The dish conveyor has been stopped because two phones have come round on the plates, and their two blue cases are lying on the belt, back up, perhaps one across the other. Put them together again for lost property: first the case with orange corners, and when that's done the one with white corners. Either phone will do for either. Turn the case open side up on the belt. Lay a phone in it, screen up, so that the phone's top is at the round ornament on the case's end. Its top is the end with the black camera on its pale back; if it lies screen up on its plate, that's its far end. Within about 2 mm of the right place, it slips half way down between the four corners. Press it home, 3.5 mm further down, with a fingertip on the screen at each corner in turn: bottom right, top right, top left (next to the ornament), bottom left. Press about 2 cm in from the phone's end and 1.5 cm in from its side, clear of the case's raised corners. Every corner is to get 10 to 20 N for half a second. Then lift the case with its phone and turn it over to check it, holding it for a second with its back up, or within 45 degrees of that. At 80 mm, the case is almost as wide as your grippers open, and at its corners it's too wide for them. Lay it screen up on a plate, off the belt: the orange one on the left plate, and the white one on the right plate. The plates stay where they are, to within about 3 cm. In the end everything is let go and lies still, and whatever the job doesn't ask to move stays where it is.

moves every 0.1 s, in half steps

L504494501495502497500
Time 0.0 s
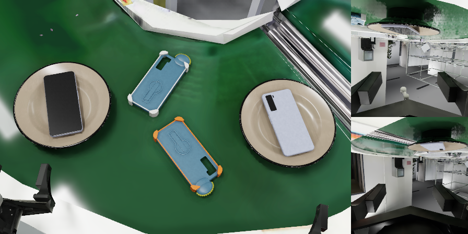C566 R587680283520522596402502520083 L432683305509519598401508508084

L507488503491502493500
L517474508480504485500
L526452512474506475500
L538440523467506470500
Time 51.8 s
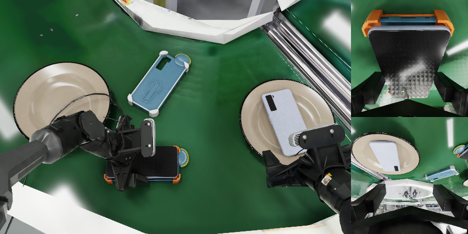C566 R561673310483574565403500474083 L490713316549587500500500600075

L501508496
L499506496
L499504496
L499504496
L499504496
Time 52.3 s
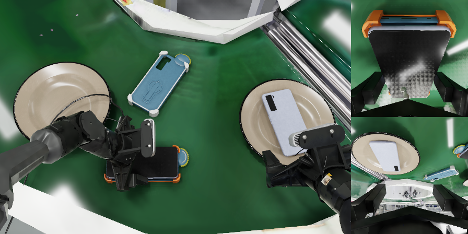C566 R561673310483574565403500474083 L490714316550587500500501600075

L499504496
L499504496
L497504496
L497504496
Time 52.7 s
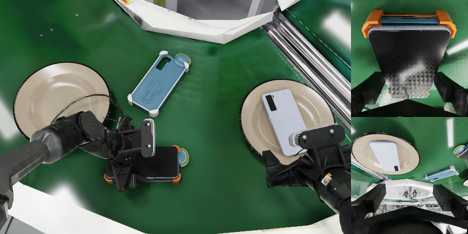C566 R561673310483574565403500474083 L490714316550587500499501600075

L499504496
L499504496
L500502498
L499502496
L500502498
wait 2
L500502498498500502514
L500502498498500502509
L500502498498502502507
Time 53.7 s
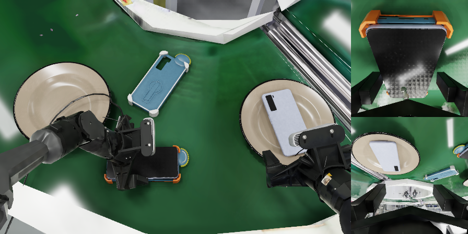C566 R561673310483574565403500474083 L490714317550587501498500600082

L499502494
L499502494
L499502494
L499502494
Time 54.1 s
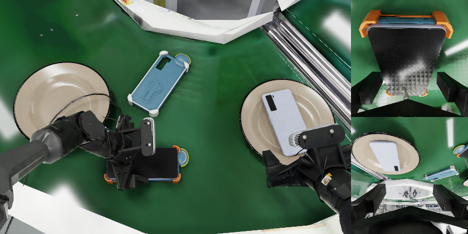C566 R561673310483574565403500474083 L490714317550587501498500600083

L499502494
L499492496500502500500
L502482498
L500466500
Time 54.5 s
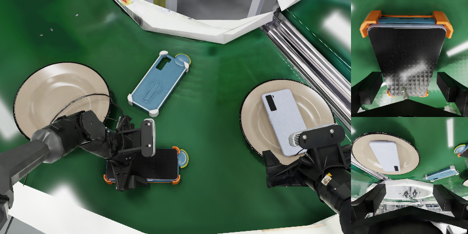C566 R561673310483574565403500474083 L489714316548588498500502600083

L500450502504500497500
L493436509510496501500
L484430512517492504500
L471454510520492509500
